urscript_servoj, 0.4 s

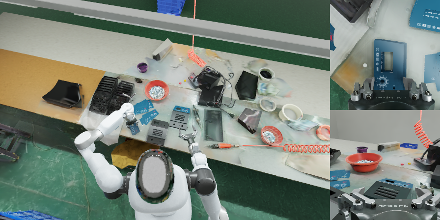R joints -105 72 31 128 12 -14 -1, 422 -215 154, 95 16 -27, 17 -98 2, 102. L joints 5 -47 50 -79 -157 26 -79, 501 220 16, -2 2 -100, 41 -91 -3, 60. Camera -82 -32 1408, 47 -2 -88, -6 -100 -1
servoj([-1.8306, 1.2505, 0.5386, 2.2296, 0.2133, -0.2509, -0.0258]) # right
rq_move(0) # right
servoj([0.0889, -0.8282, 0.8801, -1.3841, -2.7418, 0.4508, -1.3718]) # left
rq_move(104) # left

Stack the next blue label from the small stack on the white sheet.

servoj([0.0521, -0.7033, 0.8250, -1.4734, -2.8155, 0.3074, -1.4404]) # left
rq_move(118) # left
